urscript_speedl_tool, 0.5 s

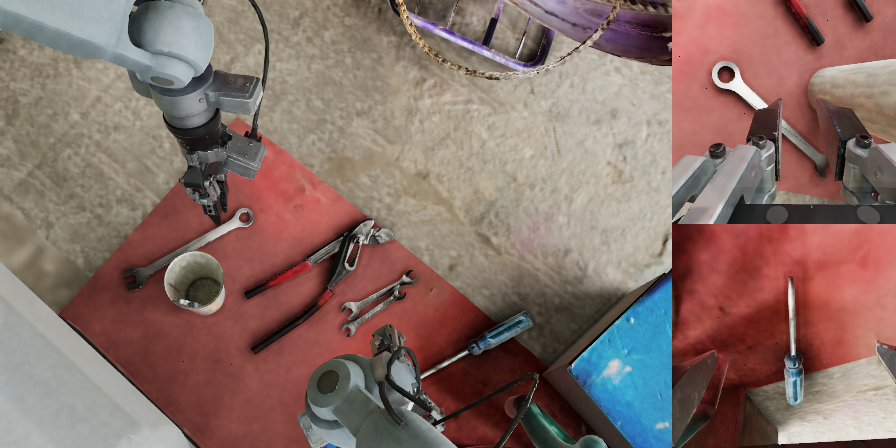R 114 1279 92, 33 93 17, -46 1 89, 101. L -155 1249 303, 9 89 -45, -22 -43 -88, 22. Camera 1362, 0 97 23, 100 0 0

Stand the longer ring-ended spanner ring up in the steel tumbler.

speedl(in_tool([0.000, 0.000, 0.000, 0.00, 0.00, 0.00]), a=5) # right
rq_move(0) # right
speedl(in_tool([-0.008, -0.015, 0.018, 0.32, -0.10, -0.62]), a=5) # left
rq_move(200) # left
